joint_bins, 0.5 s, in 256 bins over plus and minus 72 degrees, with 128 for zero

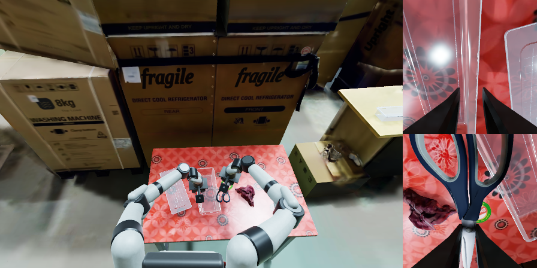R joints -56 43 -57 -81 -32 -37 -72, 479 -185 137, 0 0 -100, 43 90 0, 17. L joints -46 10 -56 -65 -52 -40 -73, 469 -16 54, -1 0 -100, -12 99 0, 28. Camera -103 -41 1169, 68 1 -74, 1 -100 0

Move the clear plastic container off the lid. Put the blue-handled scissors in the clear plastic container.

128 128 128 128 128 128 128 1 124 133 127 120 137 130 122 84
